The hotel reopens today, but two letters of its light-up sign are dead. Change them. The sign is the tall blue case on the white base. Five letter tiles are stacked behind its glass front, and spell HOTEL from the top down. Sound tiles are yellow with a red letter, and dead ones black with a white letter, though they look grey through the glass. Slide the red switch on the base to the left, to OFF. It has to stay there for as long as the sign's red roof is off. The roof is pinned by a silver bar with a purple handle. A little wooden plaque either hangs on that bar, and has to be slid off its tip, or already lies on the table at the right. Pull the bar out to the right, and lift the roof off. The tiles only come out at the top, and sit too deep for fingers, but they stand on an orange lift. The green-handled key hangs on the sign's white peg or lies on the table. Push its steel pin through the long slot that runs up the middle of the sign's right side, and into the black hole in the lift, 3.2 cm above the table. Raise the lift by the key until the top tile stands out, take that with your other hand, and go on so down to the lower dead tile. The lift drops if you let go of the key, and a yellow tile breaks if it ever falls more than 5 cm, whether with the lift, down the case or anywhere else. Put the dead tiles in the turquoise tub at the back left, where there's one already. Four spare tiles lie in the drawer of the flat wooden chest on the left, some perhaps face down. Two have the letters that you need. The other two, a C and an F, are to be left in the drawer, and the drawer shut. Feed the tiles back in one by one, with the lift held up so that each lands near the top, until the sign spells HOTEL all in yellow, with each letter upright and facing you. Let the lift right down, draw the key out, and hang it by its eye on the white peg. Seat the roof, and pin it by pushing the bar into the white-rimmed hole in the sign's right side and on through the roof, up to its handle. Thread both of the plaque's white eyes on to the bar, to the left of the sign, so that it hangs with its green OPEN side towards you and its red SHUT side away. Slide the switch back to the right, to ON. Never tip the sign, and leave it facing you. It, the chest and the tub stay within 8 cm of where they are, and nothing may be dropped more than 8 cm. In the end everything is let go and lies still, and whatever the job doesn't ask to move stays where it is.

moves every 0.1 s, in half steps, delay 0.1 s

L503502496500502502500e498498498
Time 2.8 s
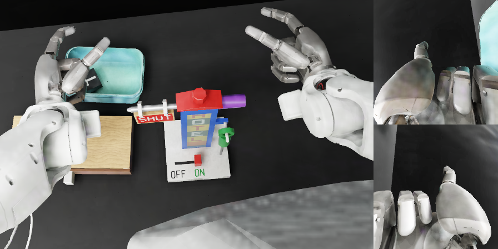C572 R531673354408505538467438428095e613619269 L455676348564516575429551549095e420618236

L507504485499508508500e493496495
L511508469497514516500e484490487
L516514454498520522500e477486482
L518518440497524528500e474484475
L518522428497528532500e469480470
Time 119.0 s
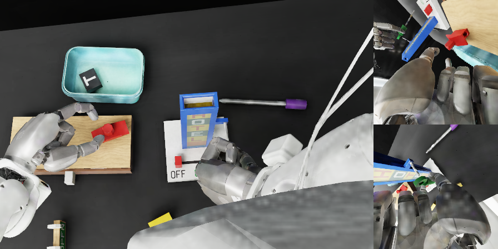C572 R517679296503564577599489504017e576570285 L457689310577557529464500593032e408615217

R503498496 L498494500
R501498496 L498494500
R501496496 L498494500
R501496496e512504500 L498492500
Re512504502 L498494500
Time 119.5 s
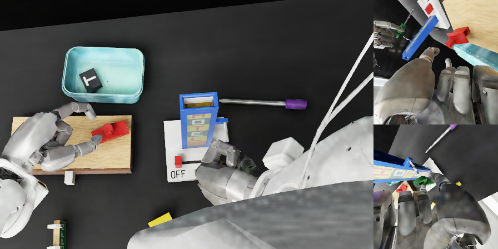C572 R517678294503564577599490504017e577570285 L456687309577557529464500593032e408614216

hold
hold
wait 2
R504504499496504501500e510504500
R515516496481516507500e534512502
R528528493463530514500e565524501
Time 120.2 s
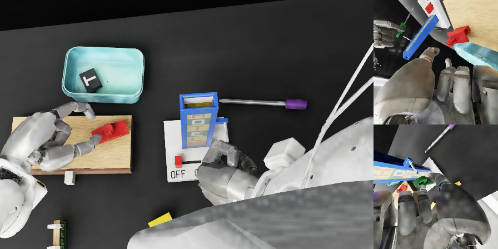C572 R519680294506569572600492500017e583572285 L456687309577557529464500593032e407614216

R537534488450540522500e590536495
R539534486442548531500e608546484
R540526493440554541500e619550470
R540516501444556545500e621550456
R543504511451556548500e613548444
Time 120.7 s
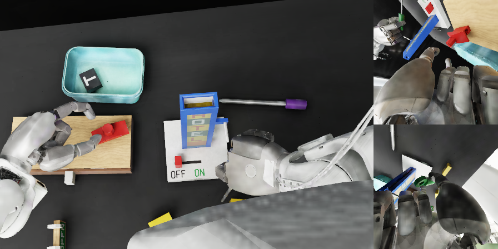C572 R528686292500597525589511456017e607582279 L456687309577557529464500593032e407614216

R547496522462552546500e600538438
R550490529473546540500e582530437
R544490526482536531500e560520447
R531494518491522519500e534512467
R513498506497510506500e513504486
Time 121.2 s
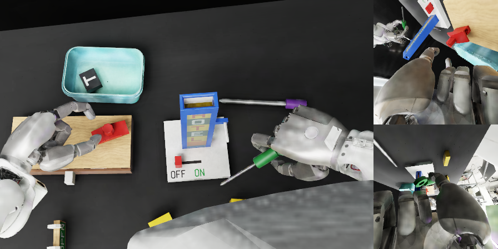C572 R539684297473596507561523424017e626589267 L456687309577557529464500593032e407614216

hold
hold
hold
hold
R502506502498502502500e498504502
R505522509489504502500e495514505
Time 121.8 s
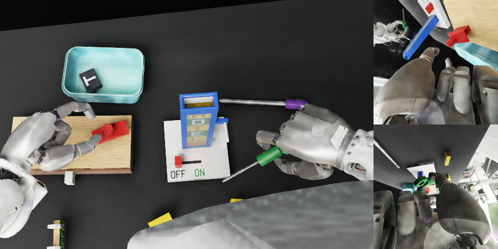C572 R539685298473596507559523423017e627591266 L456687309577557529464500593032e407614216

R506540513481508507500e488526510
R505554517474514510500e482538513
R502560523469518515500e480548513
R499562528468522521500e476556510
R501560531472526524500e477562506
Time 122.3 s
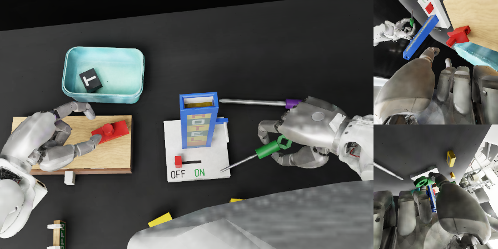C572 R541698305461591489545509411017e623600268 L456687309577557529464500593032e407614216

R502556533476526524500e478562500
R505550531480526525500e478560496
R507542528486524522500e481552493
R508532522491520517500e487540492
R504518511494512509500e493524495
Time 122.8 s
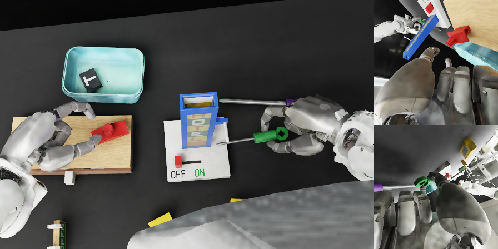C572 R542710314440579487521501402017e618613268 L456687309577557529464500593032e407614216

R500508502e496508497
hold
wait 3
R498500500
R494500499
R494502499
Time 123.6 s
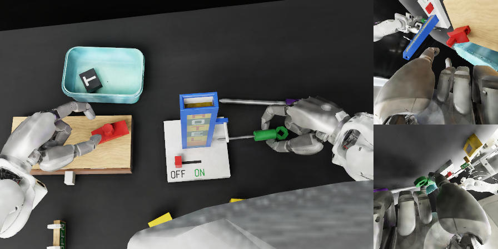C572 R542711314439578487520500402017e617616267 L456687309577557529464500593032e407614216

R494502501
R494502501
R494502501500502500500
R494502501
R496500499
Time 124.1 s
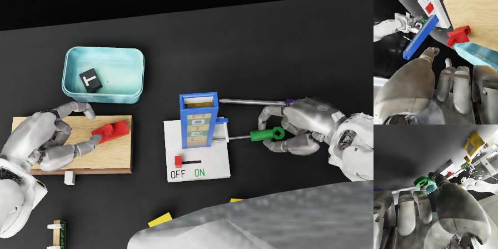C572 R540711314438578488519500402017e617616268 L456687309577557529464500593032e407614216

R496500499
R496500499
R494500501
R492500501
R494500501
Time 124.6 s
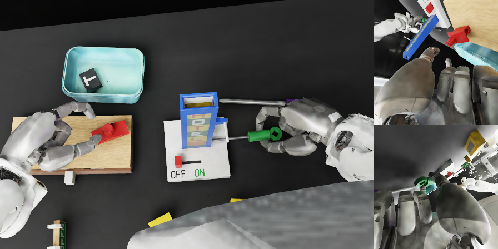C572 R539711314438578488519500402017e616616268 L456687309577557529464500593032e407614216

R500500500
hold
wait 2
R502500500
R504500499
R507500497
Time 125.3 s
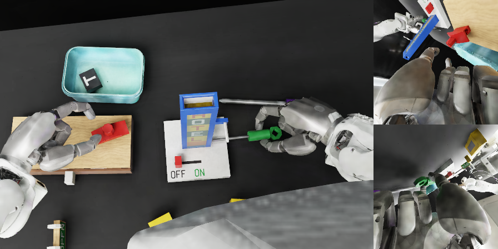C572 R539711314438578488519500402016e616616268 L456687309577557529464500593032e407614216

R507500497
R506500499
R506500499
R506500499
R502500498
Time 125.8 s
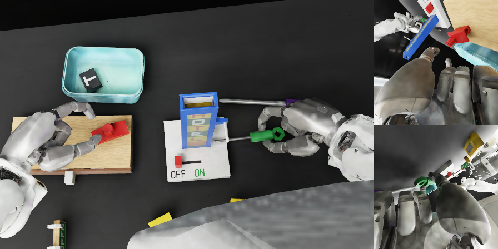C572 R541711313438578488519500402016e617616267 L456687309577557529464500593032e407614216

R496500499
R494500499
R494500499
hold
R496500501
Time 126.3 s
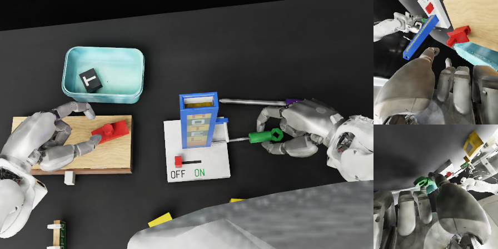C572 R540711313438578488519500402016e617616268 L456687309577557529464500593032e407614216

R494502501
R494500501
R494500501
R500500500
hold
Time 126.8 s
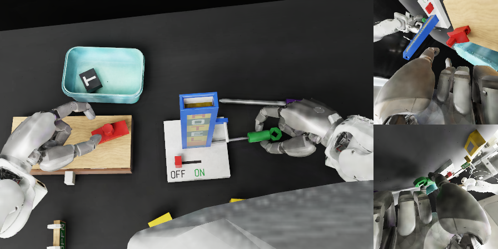C572 R539711313439578488519500402016e616616268 L456687309577557529464500593032e407614216

hold
hold
hold
R502500502
R504500503
R506500503
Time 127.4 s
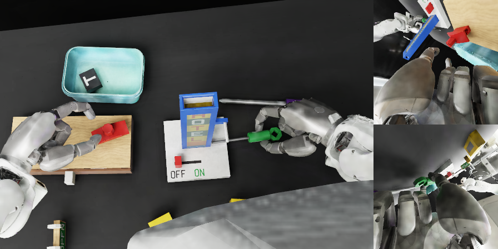C572 R539711313438578488520500402016e616616268 L456687309577557529464500593032e407614216

R507502505
R507502505
R506500503
R508500503
R506500503
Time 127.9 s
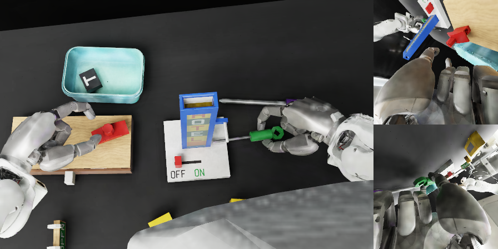C572 R541711314438578488520500402016e616616268 L456687309577557529464500593032e407614216

R501500504
R497500504
R493500503
R493502503
hold
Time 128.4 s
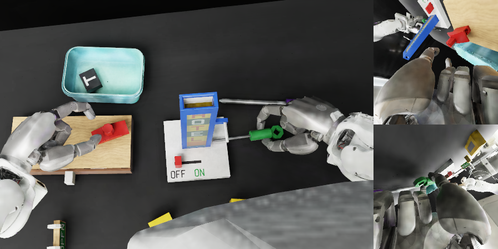C572 R540711314438578488520500402016e616616268 L456687309577557529464500593032e407614216

R498500502
R496500501
R496500501
R496500501
R494500501
